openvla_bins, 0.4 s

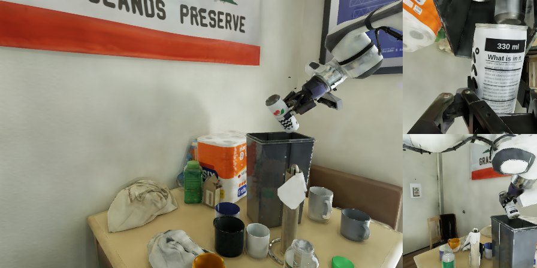R 301 -73 836, -75 64 17, 14 39 -91, 52. Camera 538, 0 -98 -20

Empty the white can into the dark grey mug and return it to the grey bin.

100 145 141 131 126 119 153
